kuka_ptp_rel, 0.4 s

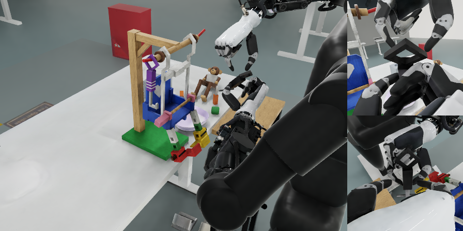R joints 74 -59 16 105 -80 27 22, 305 -102 285, -35 36 -87, 54 83 13, 43, tips -3 97 204, -6 163 211, -16 119 142, -33 122 143, -50 129 144. L joints -28 14 -20 -97 -102 7 22, 310 -91 233, 86 -50 2, -50 -86 -12, 19, tips 40 112 198, 44 155 201, 41 120 137, 59 124 134, 77 131 132. Camera -9 727 686, 46 -70 -55, -83 -55 1

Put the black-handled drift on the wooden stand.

R: PTP_REL {A1 -0.05, A2 0.31, A3 -0.04, A4 -0.35, A5 -0.17, A6 -0.14, A7 0.58}
R: GRIP(38.7)
L: GRIP(0.0)
